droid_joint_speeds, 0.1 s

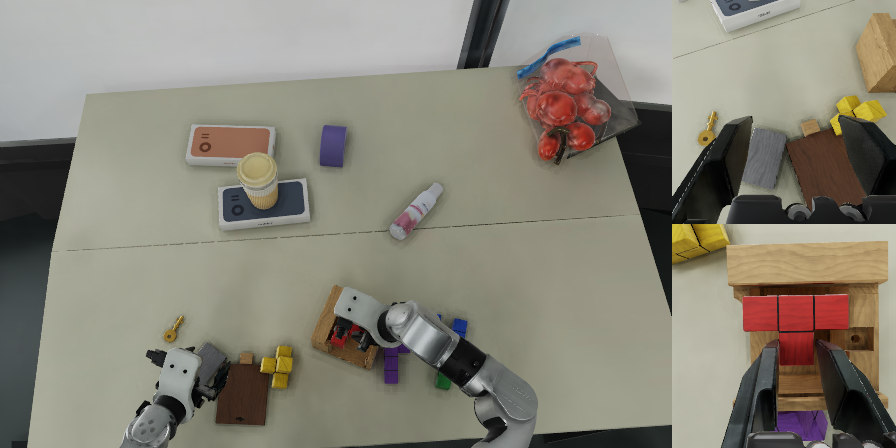R joints -72 -41 53 1 50 69 28, 316 -22 71, 17 48 -86, 93 -37 -2, 23. L joints 15 53 42 -46 -67 66 -9, 249 217 127, 78 -29 -56, -35 -94 -1, 60. Camera 48 -8 1058, 43 3 -90, 3 -100 -2

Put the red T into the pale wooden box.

[0.08, 0.03, 0.04, 0.05, -0.07, -0.09, -0.01, 0.89, 0.00, 0.00, 0.00, 0.00, 0.00, 0.00, 0.00, 0.27]
